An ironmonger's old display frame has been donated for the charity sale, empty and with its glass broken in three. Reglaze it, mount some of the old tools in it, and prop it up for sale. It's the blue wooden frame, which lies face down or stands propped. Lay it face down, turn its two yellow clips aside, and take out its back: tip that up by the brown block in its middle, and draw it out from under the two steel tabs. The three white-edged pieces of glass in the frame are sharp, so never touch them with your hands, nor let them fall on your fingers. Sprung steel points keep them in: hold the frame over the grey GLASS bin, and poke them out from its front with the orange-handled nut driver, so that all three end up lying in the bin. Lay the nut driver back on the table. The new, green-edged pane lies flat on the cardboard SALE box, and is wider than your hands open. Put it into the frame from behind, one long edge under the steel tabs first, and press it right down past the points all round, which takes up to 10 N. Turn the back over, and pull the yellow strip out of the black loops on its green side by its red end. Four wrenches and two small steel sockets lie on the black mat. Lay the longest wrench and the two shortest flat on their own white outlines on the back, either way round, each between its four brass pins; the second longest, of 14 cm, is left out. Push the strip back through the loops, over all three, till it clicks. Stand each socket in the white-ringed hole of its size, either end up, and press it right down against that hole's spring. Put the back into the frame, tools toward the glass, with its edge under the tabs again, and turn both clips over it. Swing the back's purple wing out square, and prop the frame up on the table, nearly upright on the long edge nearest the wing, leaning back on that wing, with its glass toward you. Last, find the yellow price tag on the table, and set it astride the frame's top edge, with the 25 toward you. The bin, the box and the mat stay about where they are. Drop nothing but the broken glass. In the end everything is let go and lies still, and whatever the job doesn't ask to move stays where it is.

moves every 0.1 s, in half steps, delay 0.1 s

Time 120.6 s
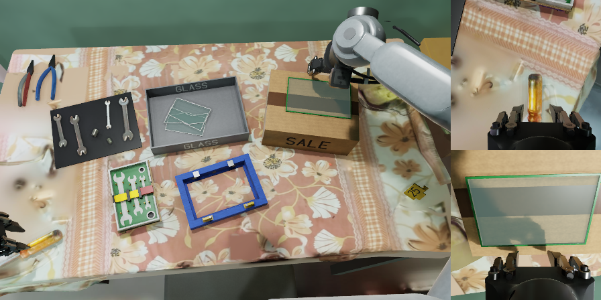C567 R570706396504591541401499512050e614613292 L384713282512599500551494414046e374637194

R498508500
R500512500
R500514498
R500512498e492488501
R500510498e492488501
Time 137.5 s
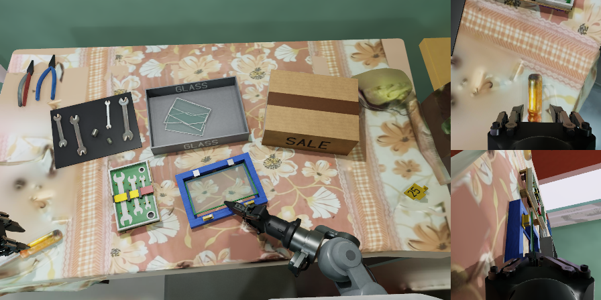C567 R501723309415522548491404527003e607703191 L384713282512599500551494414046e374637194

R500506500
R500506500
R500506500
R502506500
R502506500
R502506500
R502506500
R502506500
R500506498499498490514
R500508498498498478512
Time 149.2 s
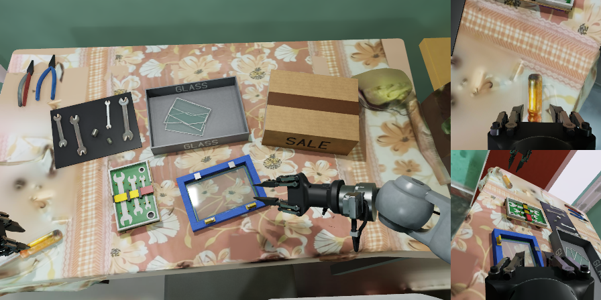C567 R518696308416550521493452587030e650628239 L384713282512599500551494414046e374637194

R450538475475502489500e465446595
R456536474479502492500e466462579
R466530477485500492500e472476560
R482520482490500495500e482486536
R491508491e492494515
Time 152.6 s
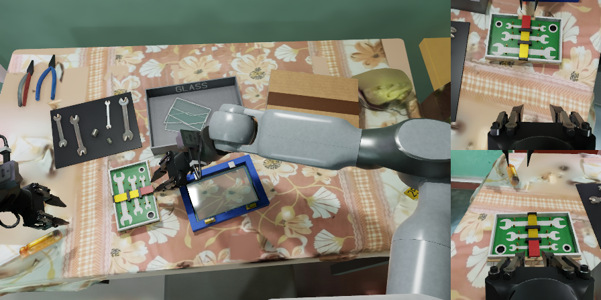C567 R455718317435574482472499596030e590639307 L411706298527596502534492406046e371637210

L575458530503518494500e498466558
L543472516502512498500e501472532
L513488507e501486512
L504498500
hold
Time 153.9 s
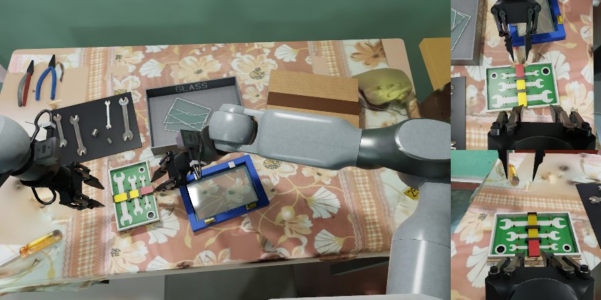C567 R455718317435574482472499596030e590639307 L433701306532595498517492402046e372625228

L592536507494516503500e540404600
L574542501493512507500e556392600
L547548497492504515500e573386594
L518550498496496522500e588384585
L486546503499490526500e598388570
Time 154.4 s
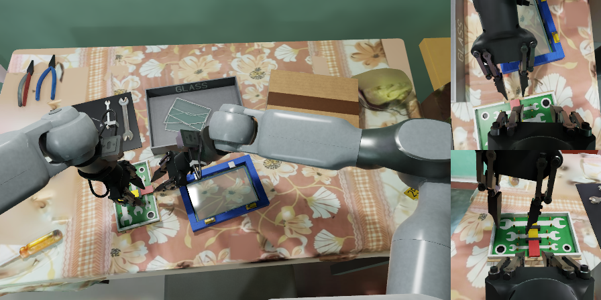C567 R455718317435574482472499596030e590639307 L453710308527596491510488401046e385601252

L457536510503484528500e601396552
L438524518505482531500e599410538
L430512519507482529500e588428527
L438504518508486523500e569448515
L459498512507490515500e542468506
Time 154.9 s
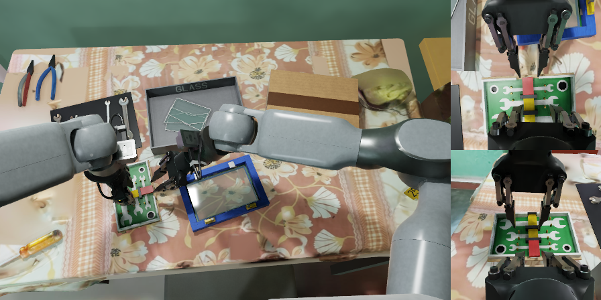C567 R455718317435574482472499596030e590639307 L442717312505600498526497404046e407578264

L483498504503496506500e518486502
L496498500
hold
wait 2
L498512502
L498520502
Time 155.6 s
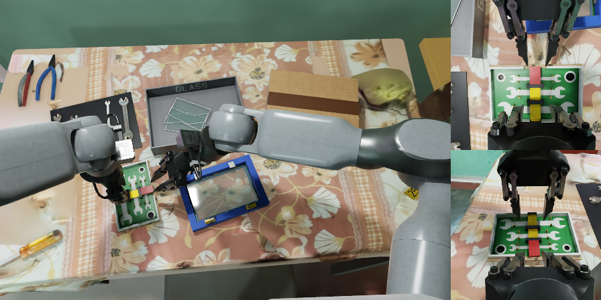C567 R455718317435574482472499596030e590639307 L438717313500600500529500404046e413575264

L500524500e530498525
L500520502e536492524
L496516502
L496516502
L500516504
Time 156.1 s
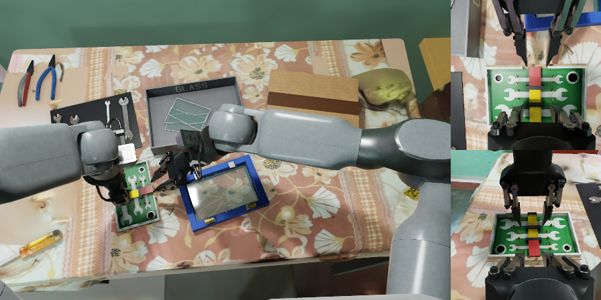C567 R455718317435574482472499596030e590639307 L438722313500600500529500404046e417575268

L500516504e522500518
L502510502e523496514
L496502502
hold
hold
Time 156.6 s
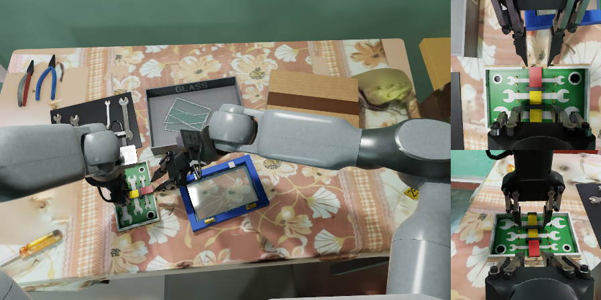C567 R455718317435574482472499596030e590639307 L438724313500600500529500404046e419575271

hold
hold
L500500502500500500460
L500500502500500500460
L500500500500500500466
L500502500498500500469
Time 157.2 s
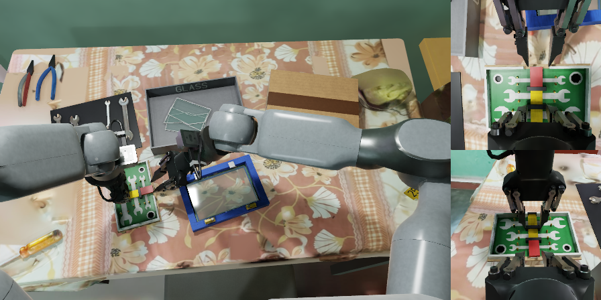C567 R455718317435574482472499596030e590639307 L438724313500600500529500404032e419575271

L500502500498500500469
L500502500500500500469
hold
hold
hold
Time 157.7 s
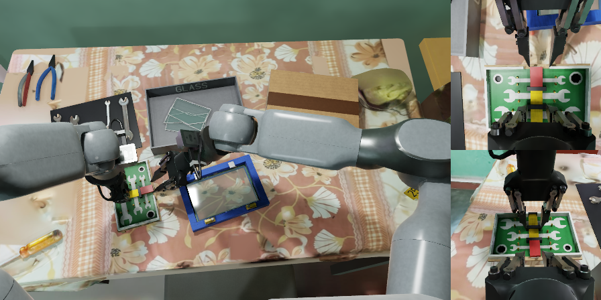C567 R455718317435574482472499596030e590639307 L438724314500600500529500404032e420575271

hold
R492510499
R486518499
R484522496
R490514497e481488506
R492512497e483484506
R494512499
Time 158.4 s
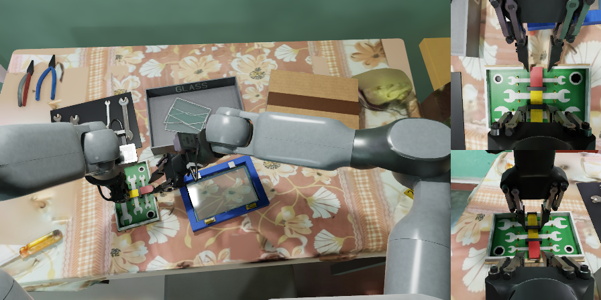C567 R452721317435574482473499596030e587639307 L438724314500600500529500404032e420575271

R490510499
R490510497
R492510497
R492512495
R492510497e485492505
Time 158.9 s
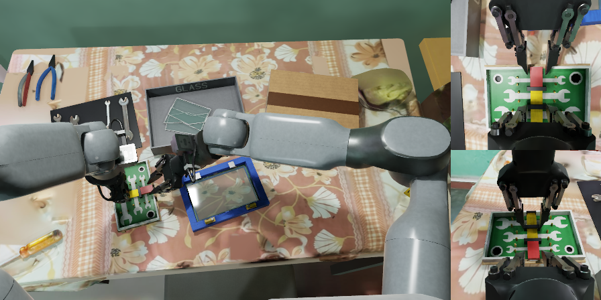C567 R451723317435574483473499596030e585639308 L438724314500600500529500404032e420575271

R494506497e488490503
hold
hold
hold
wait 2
R500502500500498498470
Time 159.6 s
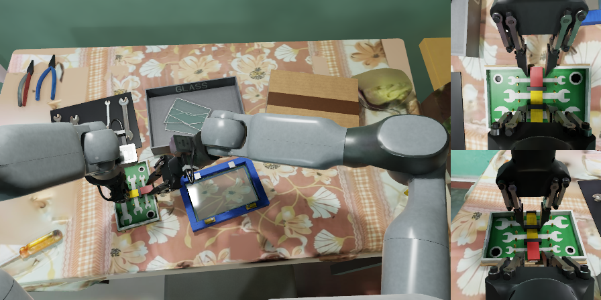C567 R450724317435574482473499596030e584638308 L438724314500600500529500404032e420575271

R500502500500498498470
R500500500502500500480
R500500500502500500482
R500500500500500500482
R500500500500500500482
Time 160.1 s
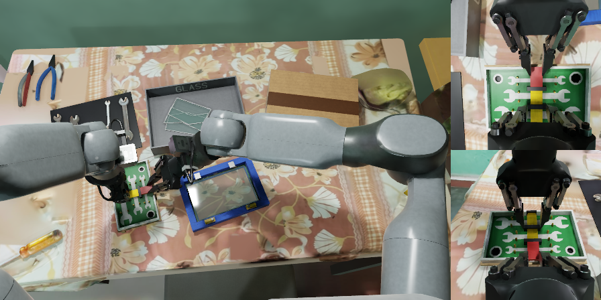C567 R450724317436575482472498596019e584637308 L438724314500600500529500404032e420575271

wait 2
R504500500
R508500501
R514500503
R518500506
R527502509
R535502510
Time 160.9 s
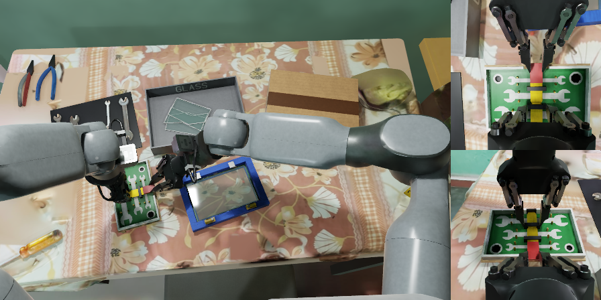C567 R452724318436574483472498596019e586637308 L438724314500600500529500404032e420575271

R545502512
R551502515
R555502515
R555502515
R535500511
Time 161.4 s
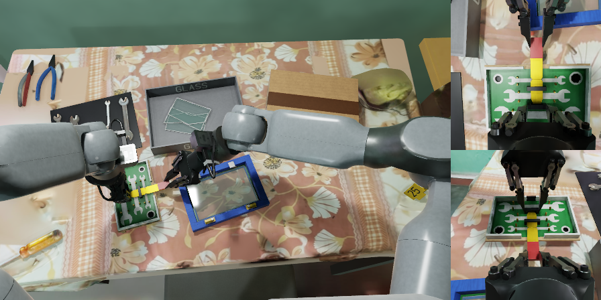C567 R462724321436574482472498596020e593635306 L438724314500600500529500404032e420575271

R531500511
R531500509
R533502511
R522500506
R518500506
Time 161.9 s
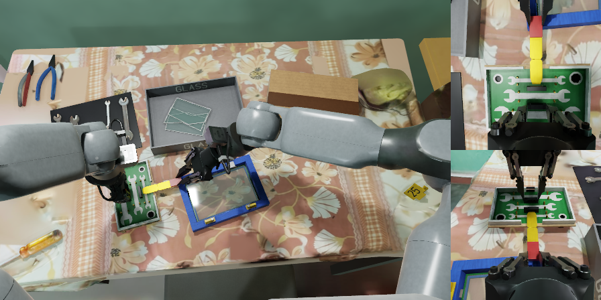C567 R469724323436575482472498596020e598634304 L438724314500600500529500404032e420575271

R518500504
R518500506
R516500506
R514500503
R514500503
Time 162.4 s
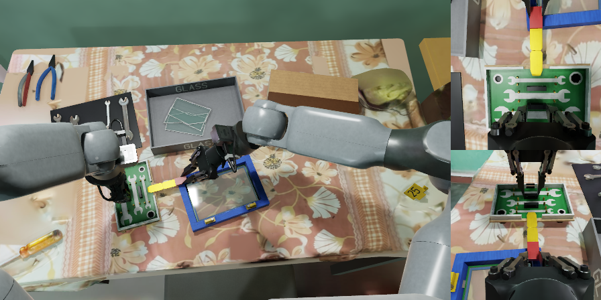C567 R473724324436575482472498596020e600634303 L438724314500600500529500404032e420575271

R514500503
R512500503
R508500503
R504500500
hold
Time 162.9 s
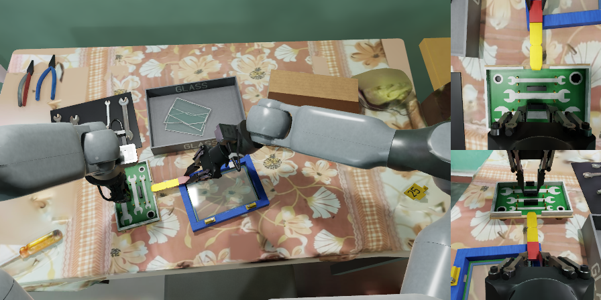C567 R475724324436575482472498596020e602634302 L438724314500600500529500404032e420575271

hold
L500500498500500500514
L500500498500500500507
L500500498500500500505
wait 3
L498480502
L500460502
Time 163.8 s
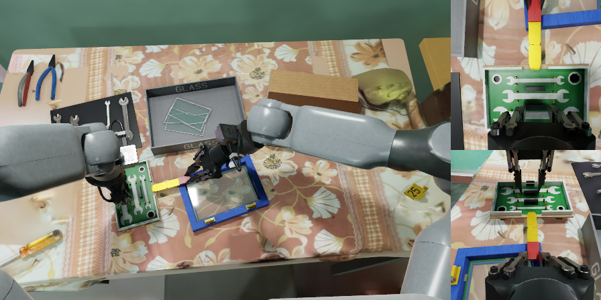C567 R475724324436575483472498596020e602634302 L438724313500600500529500404038e419575270

L478434500
L454420493
L466446499
L488482501
hold
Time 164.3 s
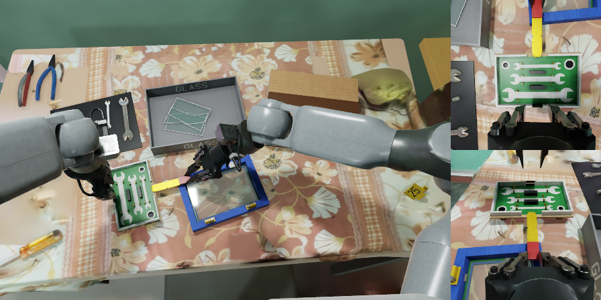C567 R475724324436575483472498596020e602634302 L433711313500600500529500404038e419568260

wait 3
L497500506500502500500e500500502
L489502525506508503500e503502506
L475504554511518507500e506506517
L464506579517526512500e514510525
L460506601521532514500e517512532
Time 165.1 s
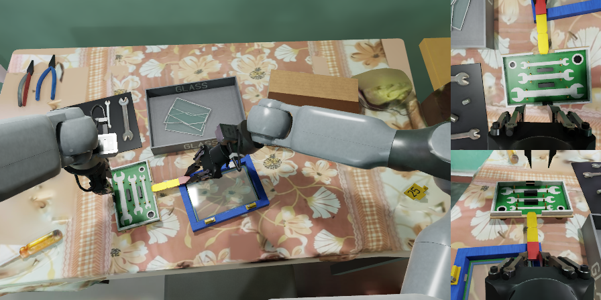C567 R475724324436575483472498596020e602634302 L430712319497600505519506402038e419568262

L461504615523540516500e518516538
L464502625523548516500e520520542
L471502628521554516500e524524545
L479502627518556518500e526528547
L492504620516560520500e527530549
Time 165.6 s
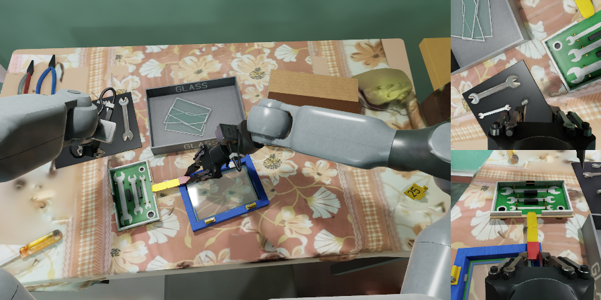C567 R475724324436575482472498596020e602634302 L422713348491596527475524406038e424573272

L503510609510562517500e527534549
L511516592504562517500e527536549
L512520578500560518500e528538545
L516524562496558518500e528538543
L515528548492554517500e526538539
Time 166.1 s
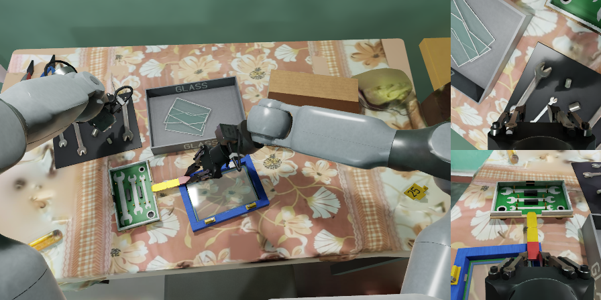C567 R475724324436575482472498596020e602634302 L424717370495593535425520437038e430582283

L511530535490548515500e525536535
L510528525488542515500e523534530
L502526516488536515500e520530526
L505520513491528511500e516526520
L503516508493520507500e513518515
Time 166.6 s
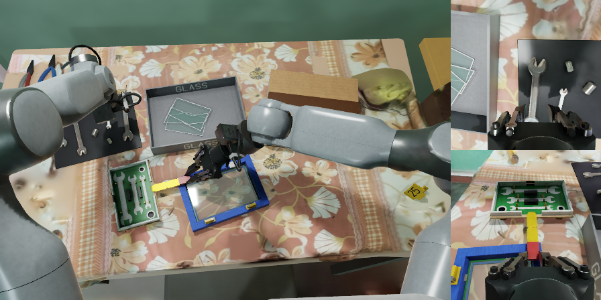C567 R475724324436575482472498596020e602634302 L426724375494596527405503470038e435590290

L501508506496512504500e509512509
L499502506e504506504
L501500506
L504500504
L504500502
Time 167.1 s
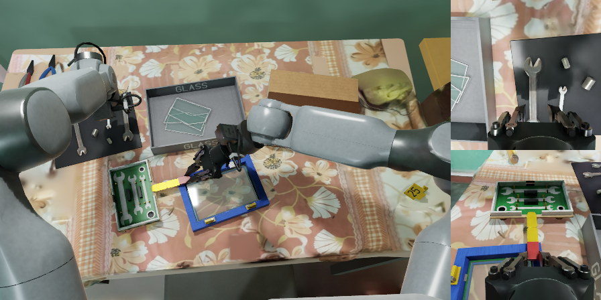C567 R475724324436575482472498596020e602634302 L426726376494597525403500477038e437592292

L504500502
L504500502
L504500502
L504500502
L504500502
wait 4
L502504500500498500487
L502510498500498500487
L502512496500498502491e466512497
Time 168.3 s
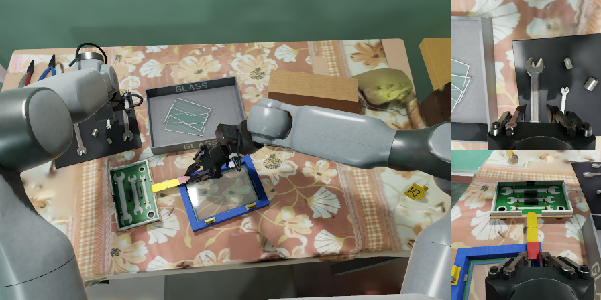C567 R475724324436575482472498596020e602634302 L427726376494597525403500476031e436592292

L502514496e456514494
L507516495500496498500
L505514492
L501514494
L498516496e476516498
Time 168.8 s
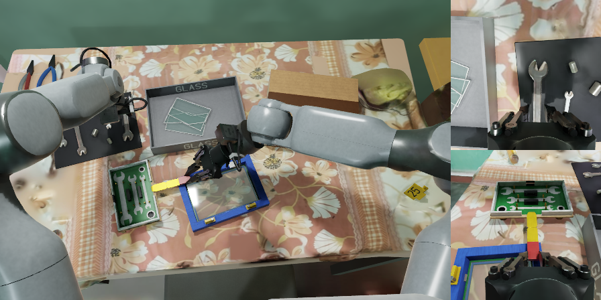C567 R475724324436575482472498596020e602634302 L428729376493596525403500475026e432595292

L496512496e470514495
L498508500
L498512500
L500500500
L500500500
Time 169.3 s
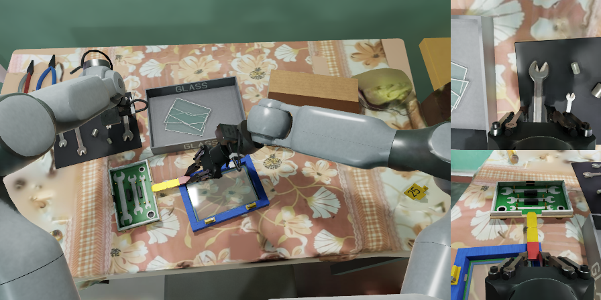C567 R475724324436575482472498596020e602634302 L428731376493596526403500474026e429597292

hold
hold
hold
hold
L498502498500500500474
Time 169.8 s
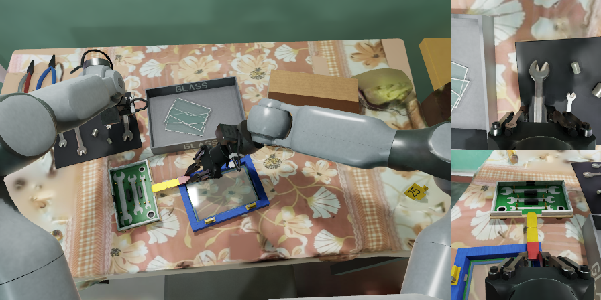C567 R475724324436575482472498596020e602634302 L428731376493596525403500474026e429597292

L498502498500500500474
L500500498502500500485
L500500500502500500489
L498500498500500500489
L498500498500500500489
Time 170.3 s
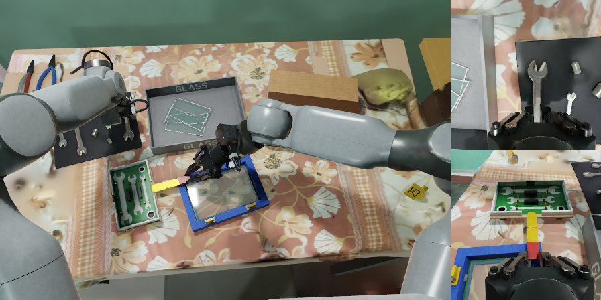C567 R475724324436575482472498596020e602634302 L428731376493596526403500474012e429597292

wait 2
L498480498
L498460498
L498430504
L498414504
L499422486e478452460
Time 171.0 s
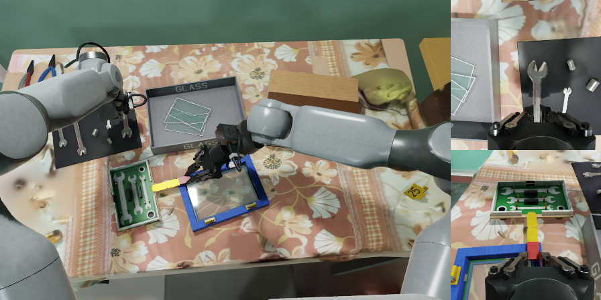C567 R475724324436575482472498596020e602634302 L428722376493596525403499475012e428592289

L501438466e472454455
L507452452
L510448455
L503468474
L499488490
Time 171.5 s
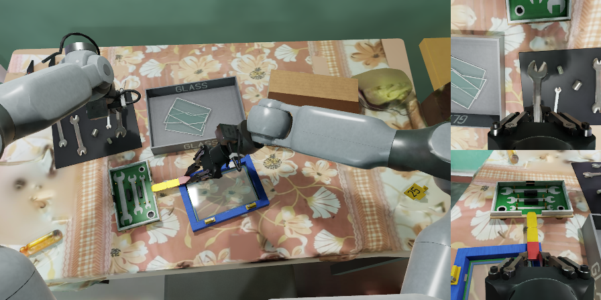C567 R475724324436575482472498596020e602634302 L429708368493596526403499475012e425581279

hold
hold
L498496504
L498496504
L498498502
L498496502
L498496502
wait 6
L501504494e500500500
L501514474e497494494
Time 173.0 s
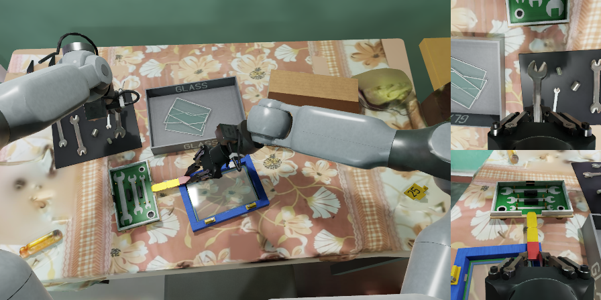C567 R475724324436575482472498596020e602634302 L429707367493596526403500474012e424579277

L502526444498498502490e492488483
L505538412e488482477
L509542388498498500490e487478469
L513544369498496500490e485476464
L520542357e484476462
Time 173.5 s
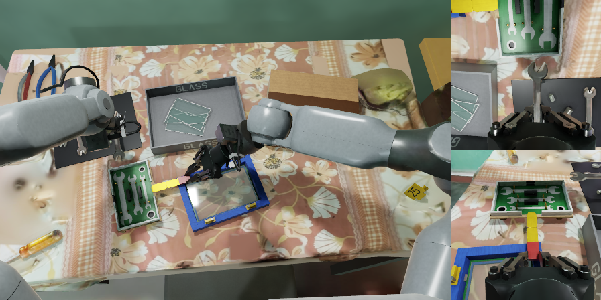C567 R475724324436575482472498596020e602634302 L429714350491596527404498472012e422575273

L524536354496498498490e484478462
L526528360496496498490e485480464
L524518376e489484469
L522512402496498498490e492488475
L514508439e495492485
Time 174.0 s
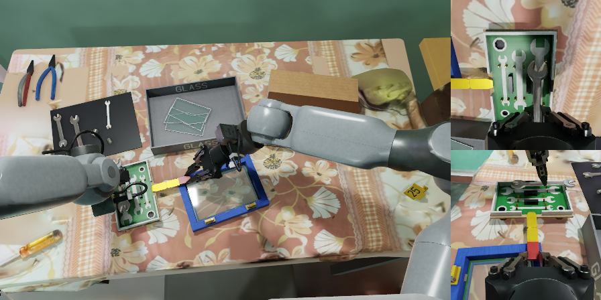C567 R475724324436575482472498596020e602634302 L434720319491596526405499469012e418571265

L507504473e499498494
L503500492
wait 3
L498504500
L496506498
L496508498
